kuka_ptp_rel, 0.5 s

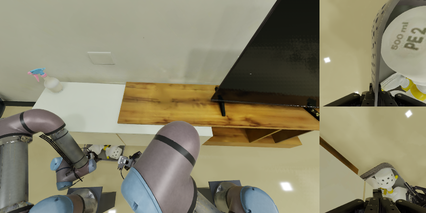R joints 143 -38 130 -214 -93 7, 234 163 291, 37 40 -84, -72 69 1, 0. L joints 115 -2 126 -211 -124 128, 273 458 55, 19 -53 -83, 95 -12 30, 4. Camera 75 1 1177, 53 -4 -85, -4 -100 2

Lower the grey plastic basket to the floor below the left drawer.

R: PTP_REL {A1 6.76, A2 16.43, A3 -22.58, A4 1.03, A5 -4.25, A6 3.00}
R: GRIP(0.0)
L: PTP_REL {A1 2.24, A2 -3.30, A3 1.88, A4 2.78, A5 0.01, A6 2.97}
L: GRIP(25.9)
